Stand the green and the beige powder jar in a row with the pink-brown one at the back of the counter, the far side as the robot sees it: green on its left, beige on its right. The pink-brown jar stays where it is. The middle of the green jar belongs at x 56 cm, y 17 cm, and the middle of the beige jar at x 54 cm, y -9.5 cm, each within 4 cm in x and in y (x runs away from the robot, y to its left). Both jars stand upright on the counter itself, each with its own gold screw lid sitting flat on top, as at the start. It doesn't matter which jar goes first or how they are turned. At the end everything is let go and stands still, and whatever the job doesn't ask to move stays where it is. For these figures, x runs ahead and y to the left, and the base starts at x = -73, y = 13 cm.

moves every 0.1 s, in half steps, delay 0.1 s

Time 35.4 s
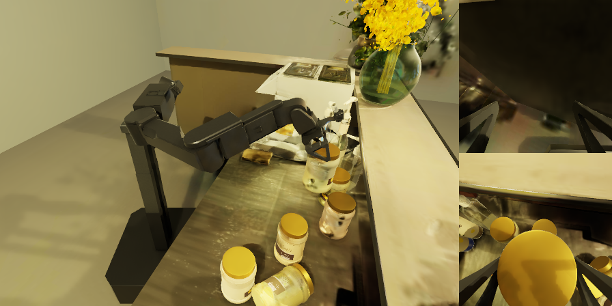C534 R584614413563577486480499402090e482591395 L500725575585552508501514401099e382694583

R500498426502510500490
R498498424504510500490
R504498428502506500490
R504498414502508500490
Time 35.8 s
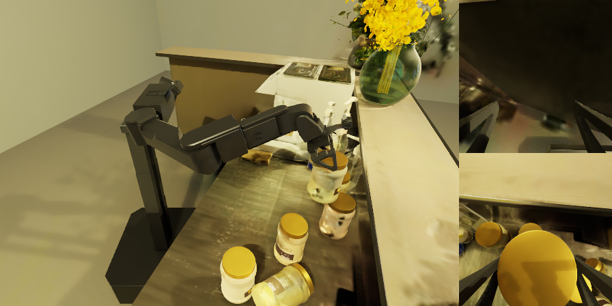C534 R585613400562577484477498403090e480591394 L500725575585552508501514401099e383694583

R498498432502510500490
R498498430504510500490
R502500430502504500490
R502500430502508500490
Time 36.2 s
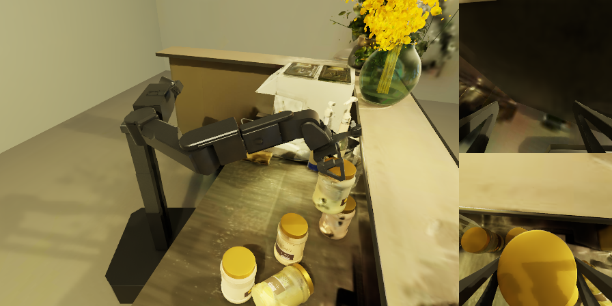C534 R586613387562577483475498403090e480591393 L500725575585552508501514401099e383694583

R502512444502508500490
R502522454
R502544472
R500566486
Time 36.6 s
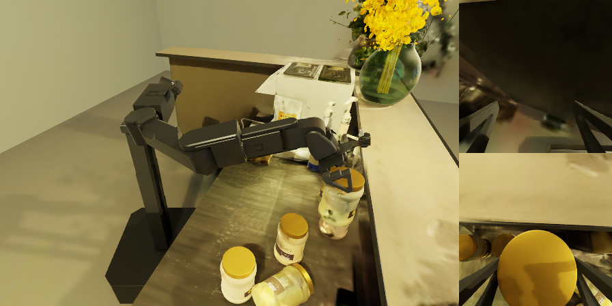C534 R587613378563575480471499404090e480592393 L500725575585552508501514401099e383694583

R500590500502502506490
R498598498e500554484
R496574502e498544486
R498570506
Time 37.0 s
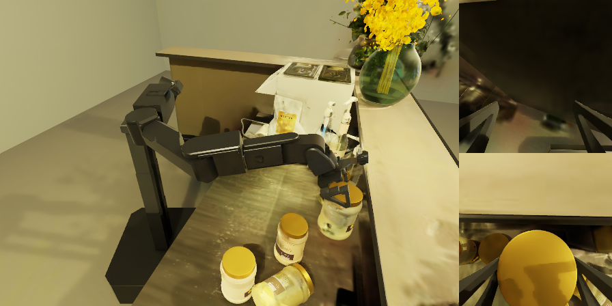C534 R588629377561577479469498405090e481598392 L500725575585552508501514401099e383694583

R500568506
R498574506
R496586504504498504490
R496584502
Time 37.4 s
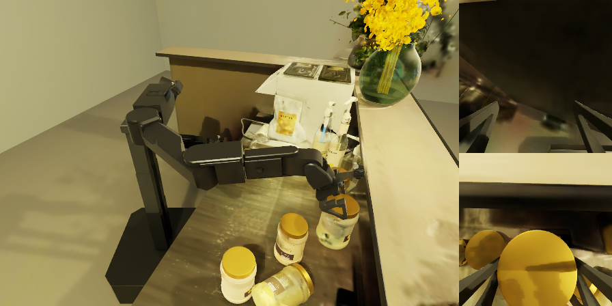C534 R589641377562576479470498405090e482604392 L500725575585552508501514401099e383694583

R494574500
R494564500
R494552498
R496544498
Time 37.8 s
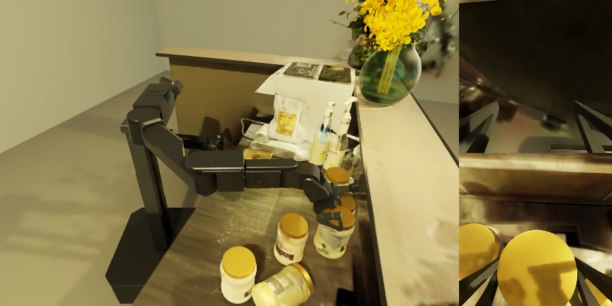C534 R590651377562576480470498404090e482609392 L500725575585552508501514401099e383694583

R496540500
R496534498
R496530500
R496528502e498522498
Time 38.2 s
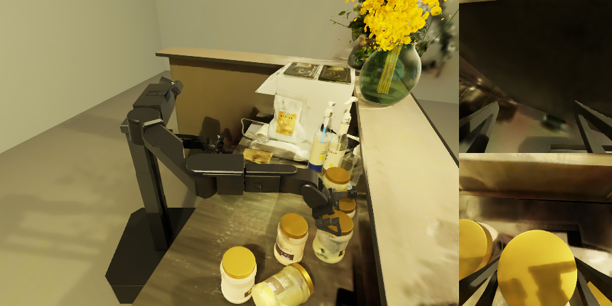C534 R589655376562576479470498405090e482611391 L500725575585552508501514401099e383694583

R496530504e500524498
R498530506
R498532508
R500522508
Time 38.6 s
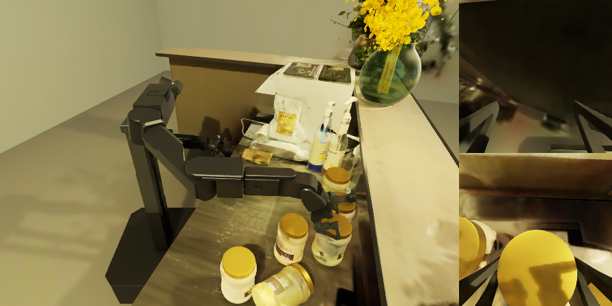C534 R589658375562576479470499405090e482613391 L500725575585552508501514401099e383694583

R502518510502498502514
R502516512502498502511
R500516512502498502509
R498518512
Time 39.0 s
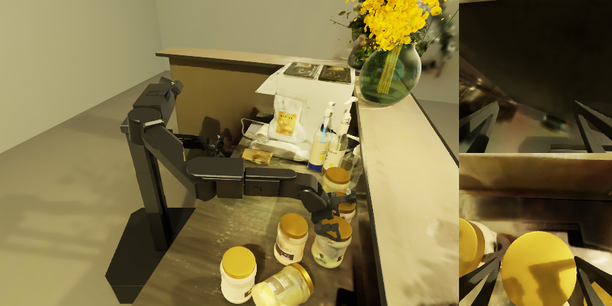C534 R589658375562575479470499405098e482613391 L500725575585552508501514401099e383694583

R498520512
R498516510
R498514508
R498514506
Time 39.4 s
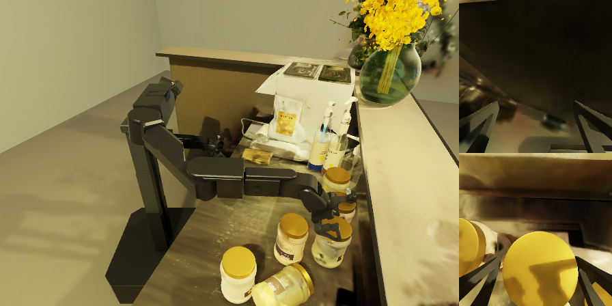C534 R589659376562576480470499405098e483614391 L500725575585552508501514401099e383694583

R498510504
R500506504
hold
hold
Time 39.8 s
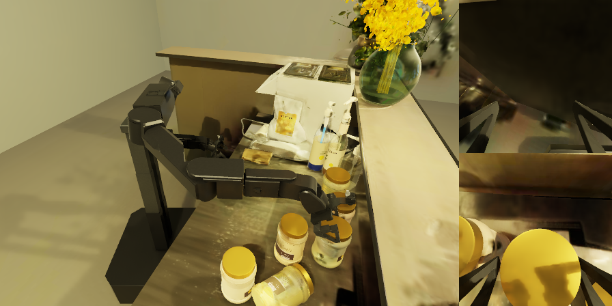C534 R589660376562576480470499405098e483614391 L500725575585552508501514401099e383694583

hold
R498490494
R494482486
R490466486
R484452488
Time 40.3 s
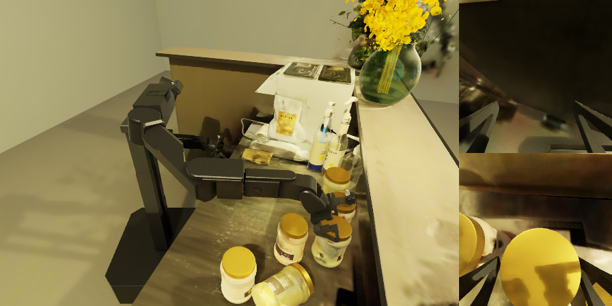C534 R588660376560578481472499404099e481613391 L500725575585552508501514401099e383694583

R474436494
R464430496
R446424506
R434418512
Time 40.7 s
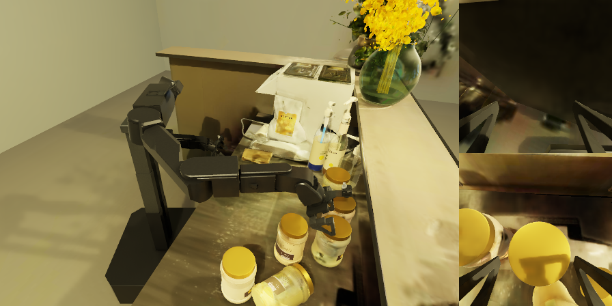C534 R582652378559578481470500405099e476611387 L500725575585552508501514401099e383694583

R434410520498498494500
R436412520498498494500
R452428518498496492500
R462442508496498492500e462496480
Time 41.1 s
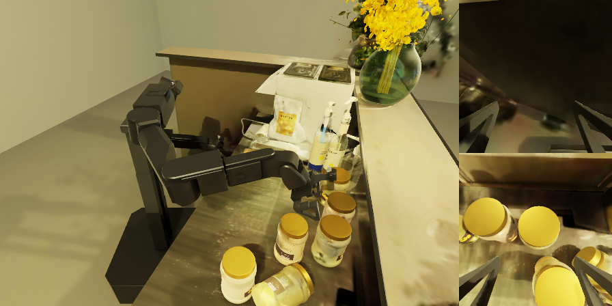C534 R571640384560578482471500404099e467607381 L500725575585552508501514401099e383694583

R476462496e476500488
R488480492
R488500484
R488500482
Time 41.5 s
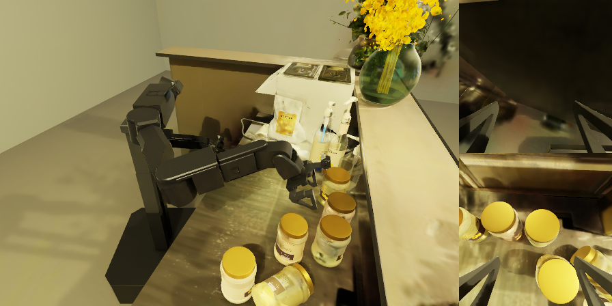C534 R569635385563576482472500404099e464607379 L500725575585552508501514401099e383694583

R488500482
R488500482
R490500484
R496500492
hold
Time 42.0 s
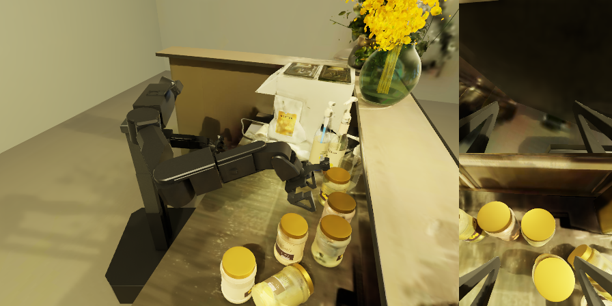C534 R568635383562576481471500404099e463607379 L500725575585552508501514401099e383694583

hold
hold
hold
hold
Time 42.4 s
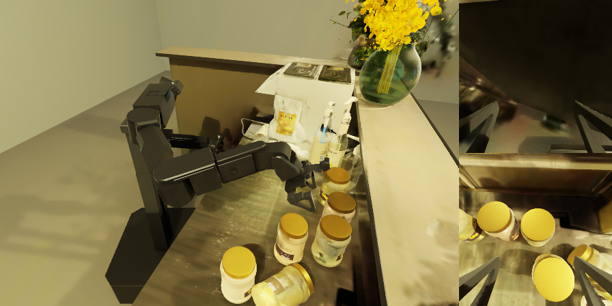C534 R568635383562576481471500404099e463607379 L500725575585552508501514401099e383694583

hold
hold
hold
hold
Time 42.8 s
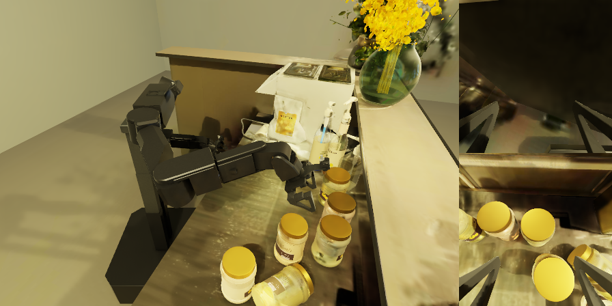C534 R568635383562576481471500404099e463607379 L500725575585552508501514401099e383694583

hold
hold
hold
hold
